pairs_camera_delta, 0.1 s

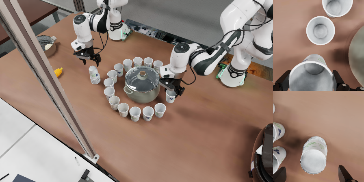R -314 -183 1300, 0 60 80, -98 -16 12, 89. L 214 15 1139, 1 61 79, -74 -52 42, 72. Camera 1090, -1 -61 -80

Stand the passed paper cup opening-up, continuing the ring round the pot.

R: position x=+0 y=+6 z=+6 rotation rx=+0.2 ry=+0.1 rz=-0.1 grip=+1 | L: position x=-1 y=+18 z=+24 rotation rx=+0.1 ry=+0.0 rz=+0.0 grip=-40
